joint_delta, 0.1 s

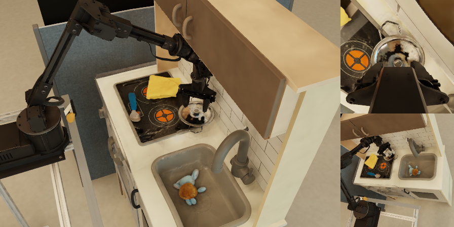R joints -2 35 -5 3 57 -54, 397 -16 135, 1 0 -100, 75 -66 1, 47. Camera 92 -622 775, 25 66 -71, 93 -36 0

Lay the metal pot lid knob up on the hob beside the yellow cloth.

R501509507499479497489
